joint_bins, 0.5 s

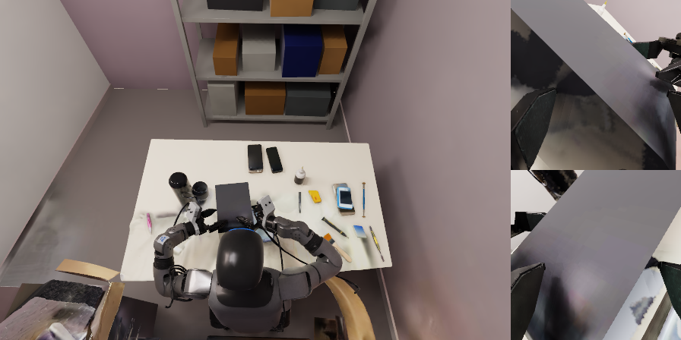R joints -38 -48 25 -32 97 38 -19, 262 10 171, 45 81 -38, 66 -59 -46, 82. L joints -11 45 32 -31 -80 74 -19, 245 109 176, 52 -82 -26, -64 -57 51, 82. Camera -111 -33 1180, 48 1 -88, 2 -100 0

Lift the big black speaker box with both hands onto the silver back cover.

147 108 100 128 133 141 160 255 120 116 115 115 90 130 184 255
